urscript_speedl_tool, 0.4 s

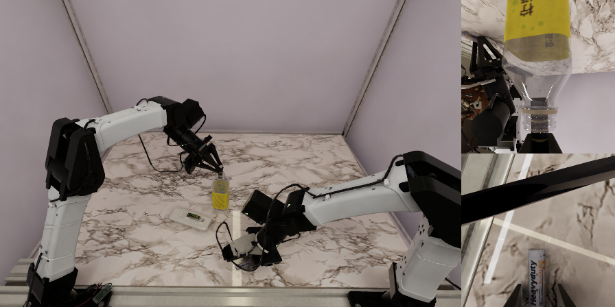R 62 621 266, -41 90 -15, -32 1 95, 30. L -29 452 467, 74 58 -34, 39 4 92, 14. Camera 636, 1 65 76, 100 -2 0

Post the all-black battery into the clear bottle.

speedl(in_tool([0.000, 0.000, 0.000, 0.00, 0.00, 0.00]), a=5) # right
rq_move(178) # right
speedl(in_tool([0.000, 0.001, -0.001, 0.00, 0.00, 0.00]), a=5) # left
rq_move(255) # left
